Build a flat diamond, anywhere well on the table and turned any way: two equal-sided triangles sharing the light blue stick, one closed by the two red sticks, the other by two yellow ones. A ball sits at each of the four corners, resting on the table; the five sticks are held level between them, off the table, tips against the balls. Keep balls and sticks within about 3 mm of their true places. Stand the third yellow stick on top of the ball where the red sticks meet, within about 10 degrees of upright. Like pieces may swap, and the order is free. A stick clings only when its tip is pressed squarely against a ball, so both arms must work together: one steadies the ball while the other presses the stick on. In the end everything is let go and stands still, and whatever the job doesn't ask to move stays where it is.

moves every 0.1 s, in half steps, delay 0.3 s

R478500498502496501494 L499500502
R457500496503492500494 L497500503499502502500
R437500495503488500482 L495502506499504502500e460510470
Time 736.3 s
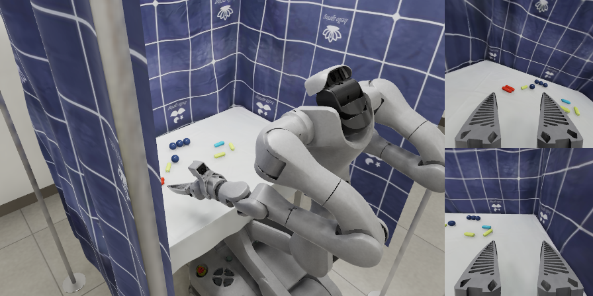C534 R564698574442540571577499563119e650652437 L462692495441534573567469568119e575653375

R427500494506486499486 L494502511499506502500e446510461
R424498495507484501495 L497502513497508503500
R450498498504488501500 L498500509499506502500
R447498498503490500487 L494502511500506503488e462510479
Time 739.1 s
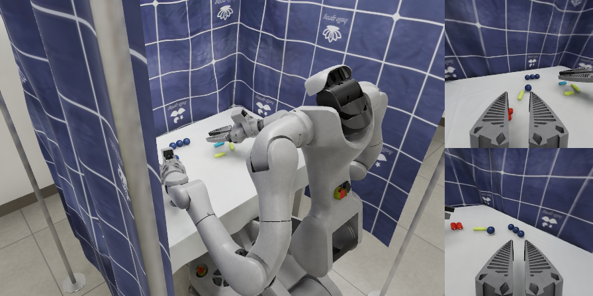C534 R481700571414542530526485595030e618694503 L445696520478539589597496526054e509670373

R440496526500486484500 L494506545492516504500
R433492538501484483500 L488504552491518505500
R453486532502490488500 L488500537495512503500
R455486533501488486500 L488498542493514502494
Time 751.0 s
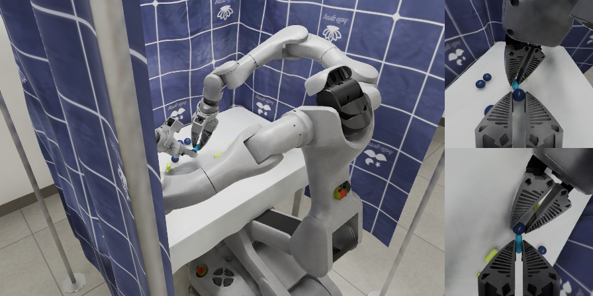C534 R473701551475595517410471534016e568603565 L470702541548567556576500435032e453633413

hold
hold
hold
hold
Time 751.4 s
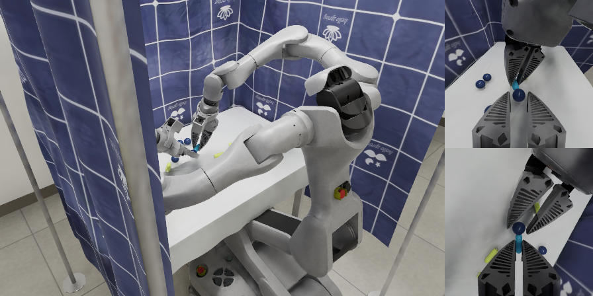C534 R473701551475595517410471534016e568603565 L470702541548567557576500435047e453632413

L495494496
L491488492
R500500500498494499490 L477478494501498498500
R501500498498490496490 L465474495503496500500
R506500499499480492490 L463488526504490498500
R504496498498474490490 L467504553505488497500
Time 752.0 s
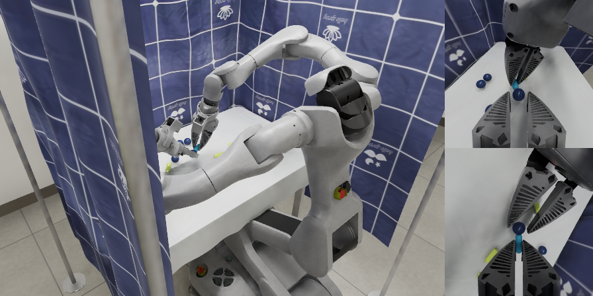C534 R473701551475596516410471533016e568603565 L468700540549567557576500435047e453632413

R503496497496478492490 L475510552505490497500
R500494487496474492490 L473508558507488498500
R506498499499472489490 L469512563507486498500e496516536
R506498499498476490490 L474512554505490497500e496512533
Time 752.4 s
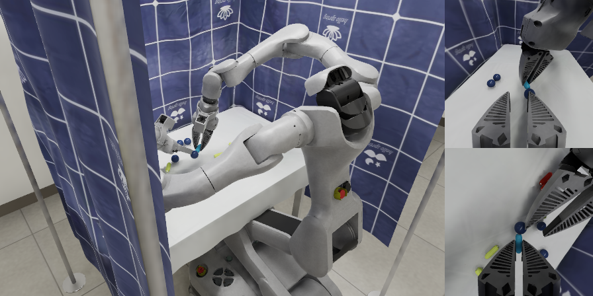C534 R474702550479597510405477520016e569602566 L462699547546564562580500441048e453634416

R507500498500476490490 L473504555505490497500
R508500499502474488490 L472506560507488498500
R507500498500476490490 L475510552507488498500
R504500501499486494490 L487508528503494500500
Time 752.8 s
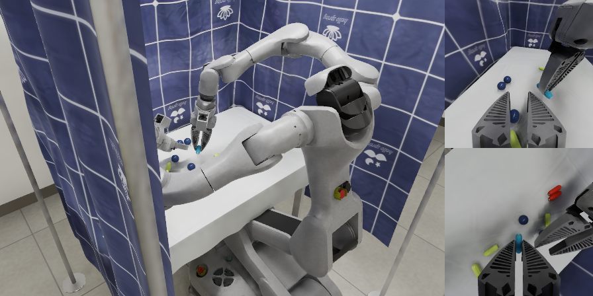C534 R475702549485599505401484504016e569601565 L456701558542560568585500448048e452637422

R507504501501484493490e489482488 L491506524503496500500
R508506499502480491490e484480484 L486506527503494500500
R500494497502480494490 L486508527
R503496500501484493490 L488508521500496500500
